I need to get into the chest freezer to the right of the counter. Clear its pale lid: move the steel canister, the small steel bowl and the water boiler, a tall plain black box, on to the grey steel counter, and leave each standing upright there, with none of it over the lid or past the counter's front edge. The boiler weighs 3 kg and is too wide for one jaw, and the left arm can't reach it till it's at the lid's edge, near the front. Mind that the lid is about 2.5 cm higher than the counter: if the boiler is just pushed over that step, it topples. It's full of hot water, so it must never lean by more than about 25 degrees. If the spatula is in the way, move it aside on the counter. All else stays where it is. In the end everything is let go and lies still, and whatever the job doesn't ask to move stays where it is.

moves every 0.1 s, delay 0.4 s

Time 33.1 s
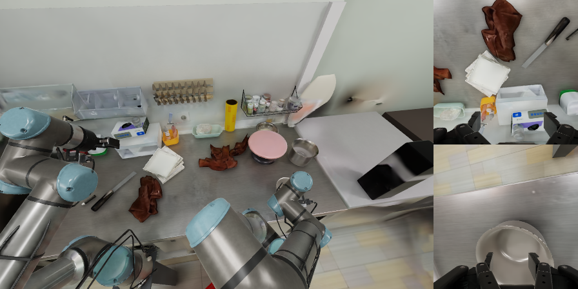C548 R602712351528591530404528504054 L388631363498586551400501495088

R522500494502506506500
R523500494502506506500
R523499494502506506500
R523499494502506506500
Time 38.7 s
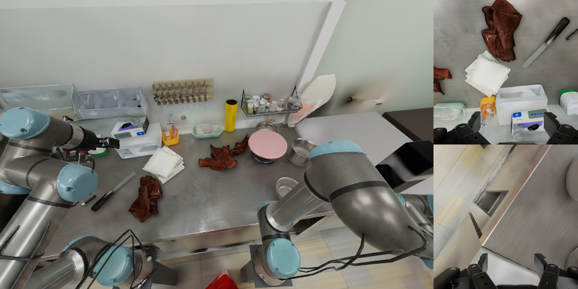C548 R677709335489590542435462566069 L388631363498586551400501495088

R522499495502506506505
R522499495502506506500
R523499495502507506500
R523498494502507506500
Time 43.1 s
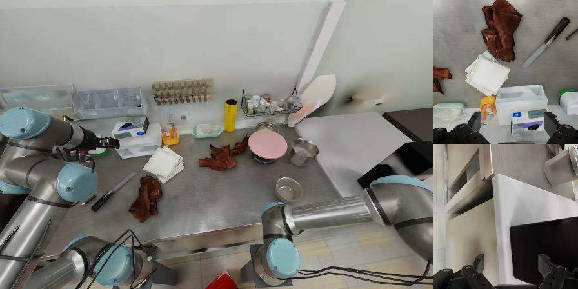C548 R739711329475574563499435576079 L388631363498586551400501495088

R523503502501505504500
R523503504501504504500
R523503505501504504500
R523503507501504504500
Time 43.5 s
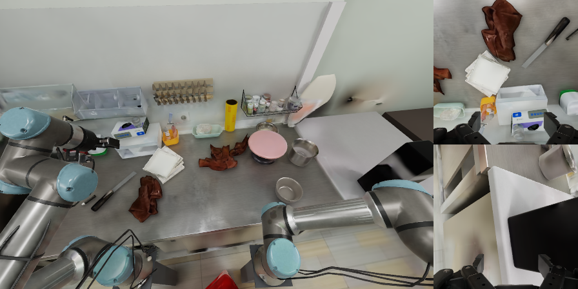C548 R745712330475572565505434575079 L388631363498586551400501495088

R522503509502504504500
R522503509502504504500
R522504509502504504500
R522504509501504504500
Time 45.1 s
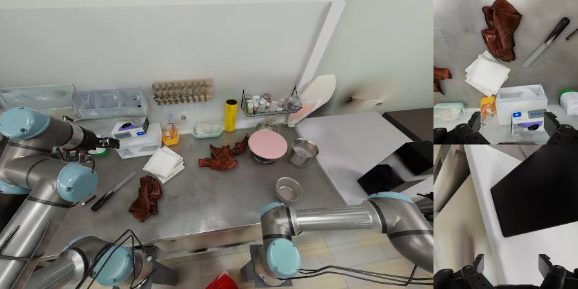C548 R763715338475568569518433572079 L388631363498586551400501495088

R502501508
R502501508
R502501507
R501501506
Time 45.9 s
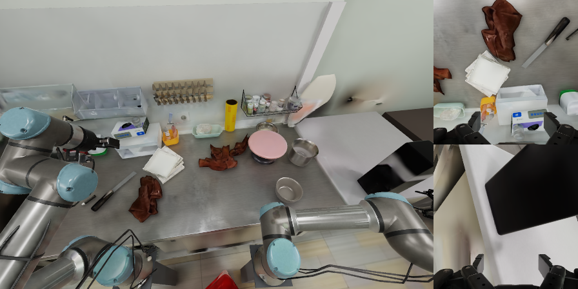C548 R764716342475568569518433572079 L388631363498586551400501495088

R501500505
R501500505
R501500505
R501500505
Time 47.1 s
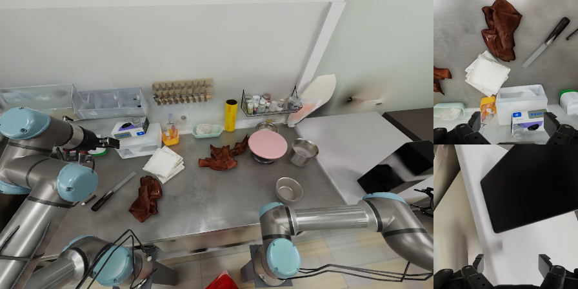C548 R765716345475568569519433572079 L388631363498586551400501495088

R498501507
R497502512500499500500
R496503517
R495503520500498500500
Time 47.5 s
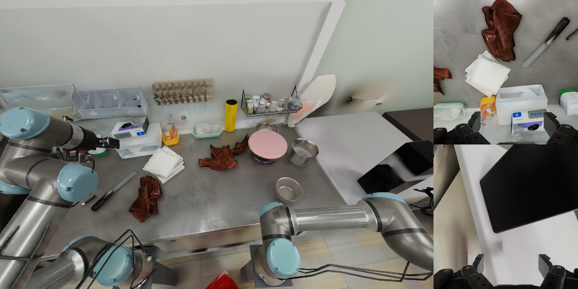C548 R765716345475568569520433572079 L388631363498586551400501495088

R495503522500497500500
R495502523
R495503523500497500500
R495504522
R495504522500497500500
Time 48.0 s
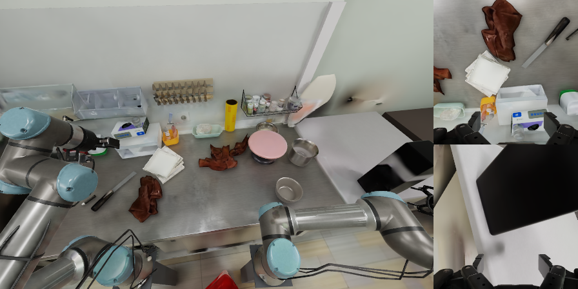C548 R764717349474567569519433572079 L388631363498586551400501495088

R495504523
R495505523500497500500
R495505523
R495505523500497500500
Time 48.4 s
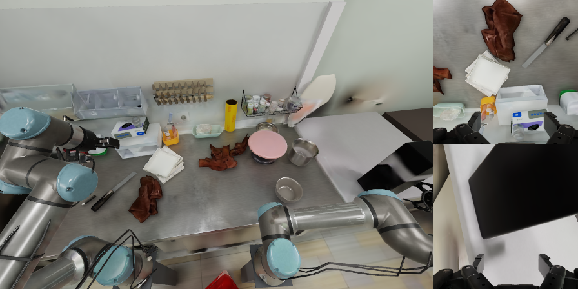C548 R763718354473567569518433572079 L388631363498586551400501495088

R495505524
R495504524500497499500
R496504523
R491503518
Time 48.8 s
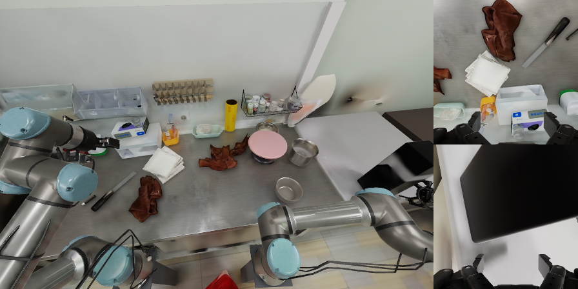C548 R761719360471567568516433573079 L388631363498586551400501495088

R487502513
R482501508500498500500
R479498505500496500500
R480497503500496500500
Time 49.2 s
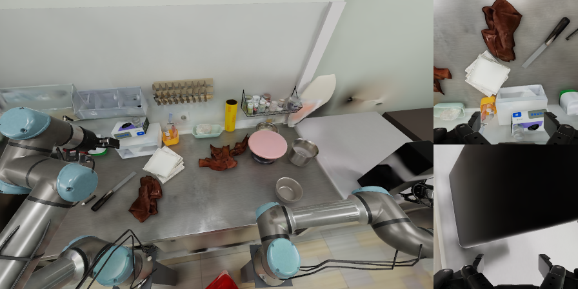C548 R760720366470567567514433573079 L388631363498586551400501495088

R479498503499495500500
R478498504499494501500
R477498505499494501500
R479498505499494501500
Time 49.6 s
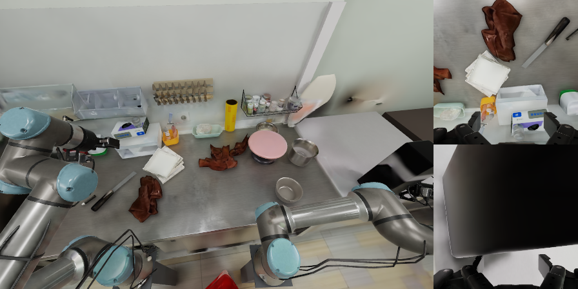C548 R756721368469567567513433573079 L388631363498586551400501495088

R478498505499494501500
R477498506499494500500
R476498507499494500500
R475498507499494500500
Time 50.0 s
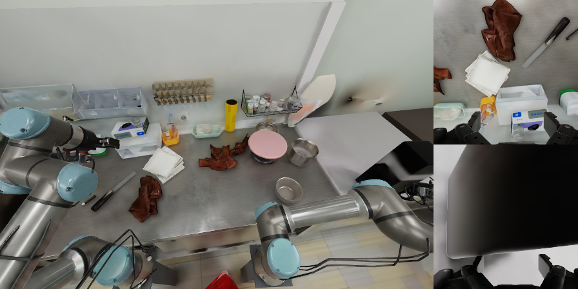C548 R751721369465568565510434574079 L388631363498586551400501495088

R480498506500495500500
R480498507500495500500
R481498508500496501500
R479498509500495501500
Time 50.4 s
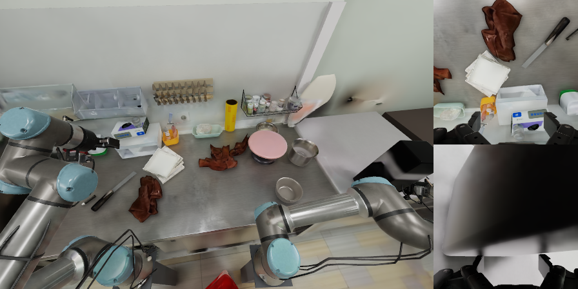C548 R746721370462568563507434575079 L388631363498586551400501495088

R478498511500495501500
R479498511500495500500
R478498511500495500500
R478497512500495500500
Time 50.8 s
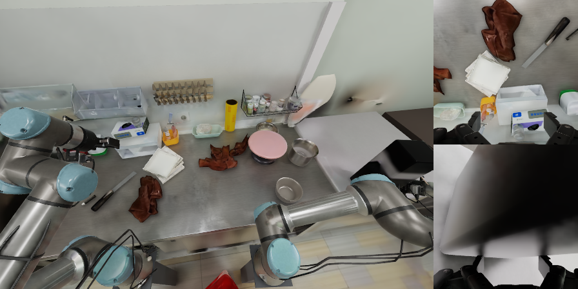C548 R741721372459568561504434575079 L388631363498586551400501495088

R478497512500495500500
R478497513500495501500
R478498513500495501500
R477498512500495501500
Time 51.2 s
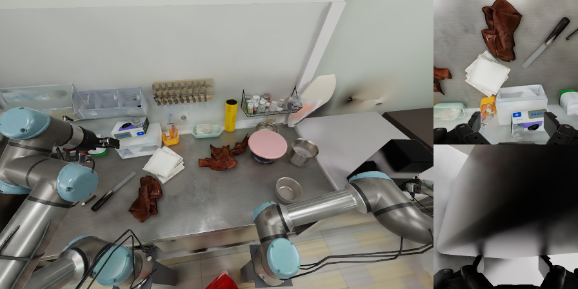C548 R736721374457567560502434575079 L388631363498586551400501495088

R477498512500494501500
R476498512500494501500
R476498512500494500500
R477498511500494500500
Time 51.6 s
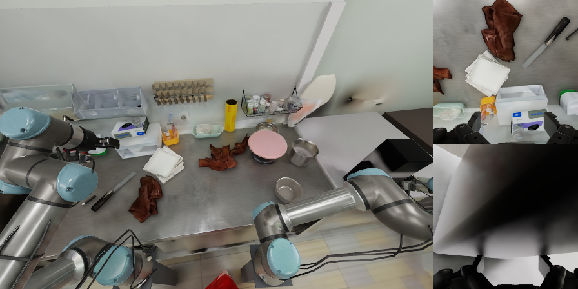C548 R731721377454567558499434575079 L388631363498586551400501495088

R477498510500494500500
R477498510500494500500
R478497509501495501500
R478497509501495501500
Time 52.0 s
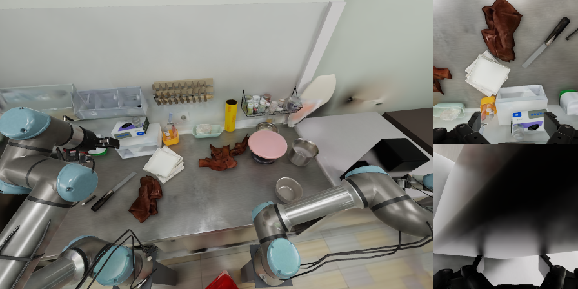C548 R726721380451567556496434575079 L388631363498586551400501495088

R480497508501495501500
R484498506501497500500
R485498505
R486498503
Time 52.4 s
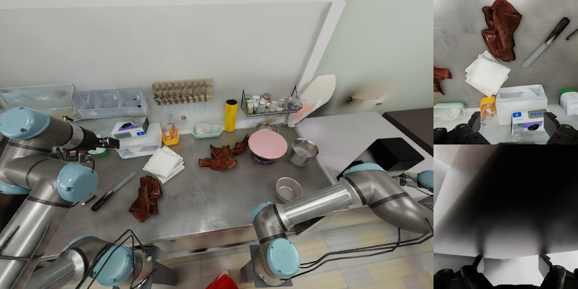C548 R721720382448566554493434575079 L388631363498586551400501495088

R487498503501499500500
R487498503
R488498503
R488498503
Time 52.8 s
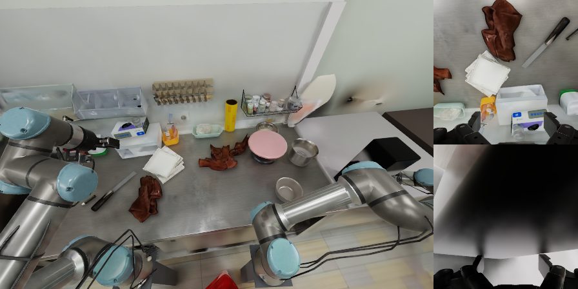C548 R717720383446566553491433574079 L388631363498586551400501495088

R489498503
R491498502
R492498502501499500492
R492498501501499500492
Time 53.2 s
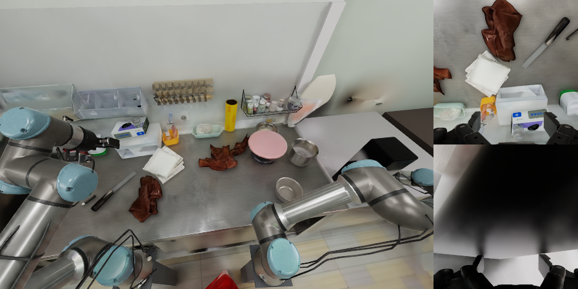C548 R714720384446565553491433573079 L388631363498586551400501495088

R493498501501499500492
R493498501
R493498501
R494498500
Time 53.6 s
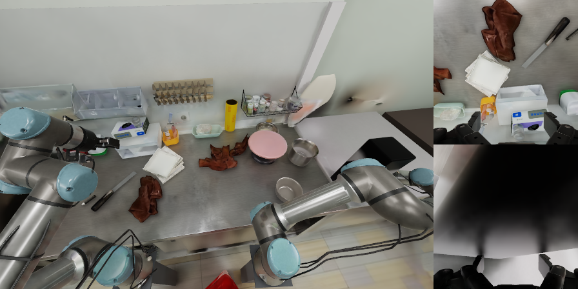C548 R712720384446565553491432573079 L388631363498586551400501495088

R494498500
R494498500
R494499500501500500500
R494499500
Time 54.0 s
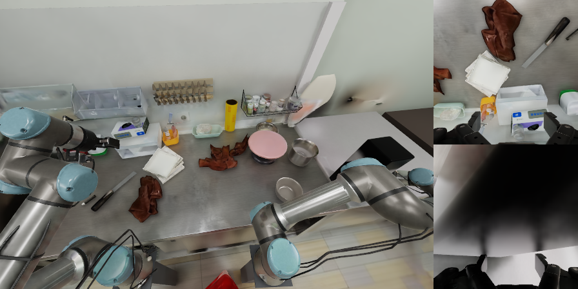C548 R710720385445564554491432572071 L388631363498586551400501495088

R495499500
R495498500
R495498500
R495498500
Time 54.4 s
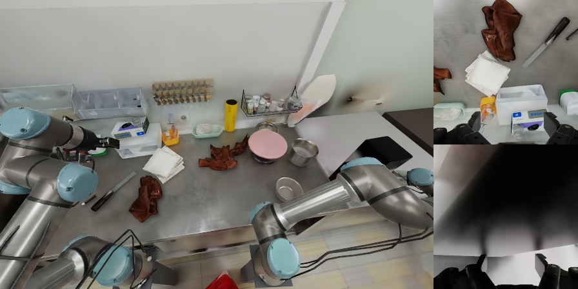C548 R709720385445564554491432572071 L388631363498586551400501495088

R495498500
R496499500
R497499500
R498499499
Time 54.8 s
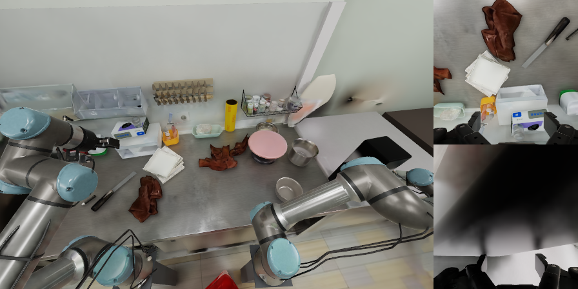C548 R708720385445564554491431572071 L388631363498586551400501495088

R498499499
R498498499
R499498499
R499498499
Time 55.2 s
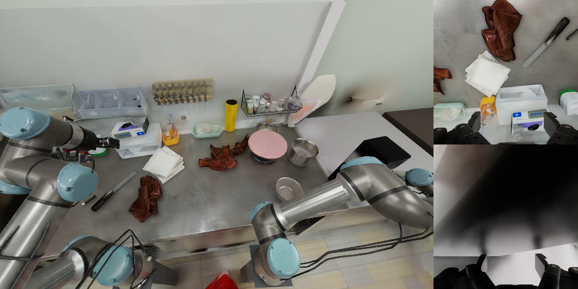C548 R708720385445564554491431572071 L388631363498586551400501495088

hold
hold
hold
hold
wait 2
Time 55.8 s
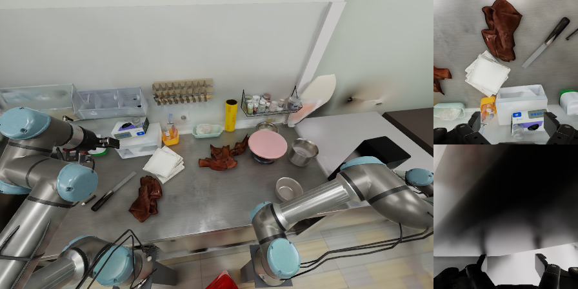C548 R707720385445564554491431572071 L388631363498586551400501495088

hold
R503501495501500500500
R506501490
R508501485502500500500
R509502484
R508503482
R506503482
R505502483
R504502484
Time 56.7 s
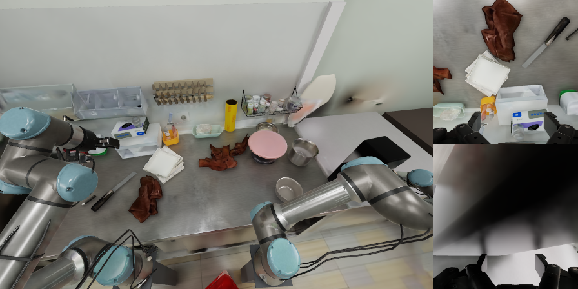C548 R708719383445563555490431571071 L388631363498586551400501495088

R503502485
R503502486
R502501487
R502501488
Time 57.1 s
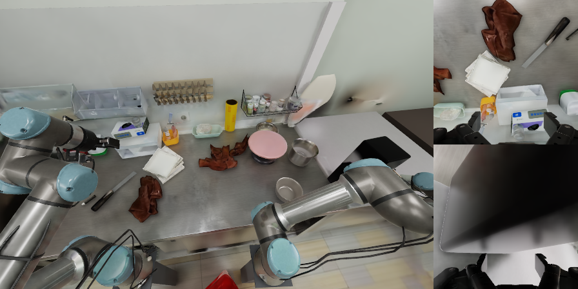C548 R710719379445563555490430571071 L388631363498586551400501495088

R502500490
R502500491
R500500494
R498500496
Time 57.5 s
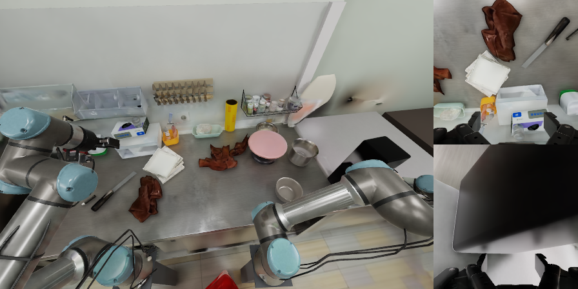C548 R710720375445563555491430571071 L388631363498586551400501495088

R496499498
R496499499
R496499499
R496499499
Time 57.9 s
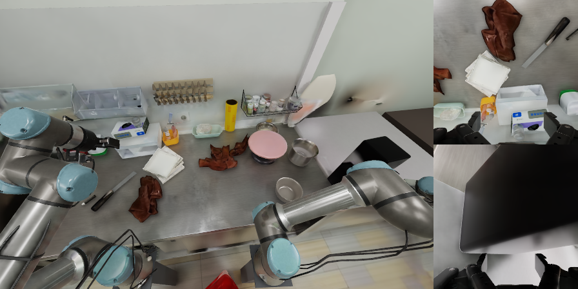C548 R711720373445563555491430571071 L388631363498586551400501495088

R496500500
R496500500
R497500501
R496500501
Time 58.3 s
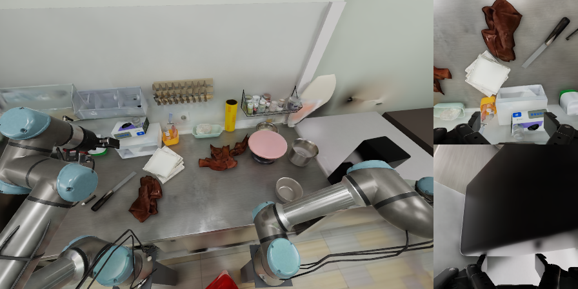C548 R710720372445563555491430571071 L388631363498586551400501495088

R496500501
R496500501
R496499501
R496499501
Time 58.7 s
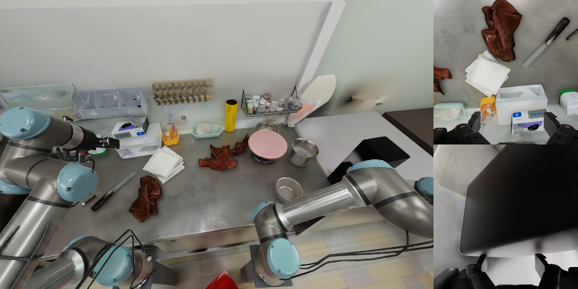C548 R709720372445563555491430571071 L388631363498586551400501495088

R496499502
R496499502
R497500502
R498500502
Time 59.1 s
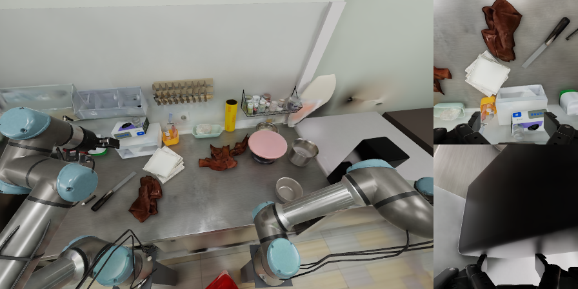C548 R708720372445563555490430571071 L388631363498586551400501495088

R499500502
hold
hold
hold
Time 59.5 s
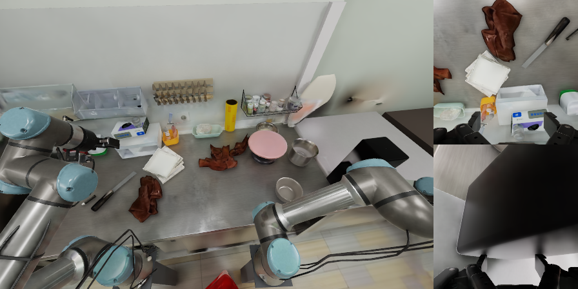C548 R707719372445563555490430571071 L388631363498586551400501495088

hold
hold
hold
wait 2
L503498503
